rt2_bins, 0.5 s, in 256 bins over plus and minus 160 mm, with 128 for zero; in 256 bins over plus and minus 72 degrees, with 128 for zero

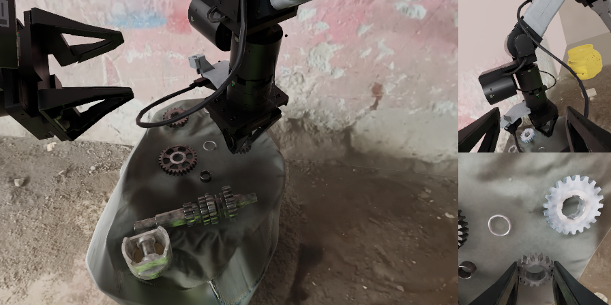R 341 -52 28, 6 5 -100, 60 -80 0, 35. L 273 89 209, 24 -97 7, -91 -25 -33, 67. Camera -22 -17 408, 66 -3 -75, -2 -100 2

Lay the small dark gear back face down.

0 129 129 128 128 128 128 255 128 128 128 128 128 128 77
